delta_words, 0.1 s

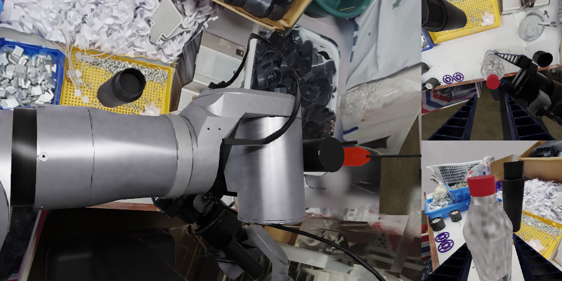R 190 681 -3, -72 10 69, 69 4 72, 61. L 187 545 -6, 0 100 1, 96 0 -29, 46. Camera 803, 43 90 6, 90 -43 0

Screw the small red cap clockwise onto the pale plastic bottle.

R right 11 up 18 near 5 tipaway 0 close 41 L left 8 up 30 away 2 tipaway 1 ccw 17 open 1
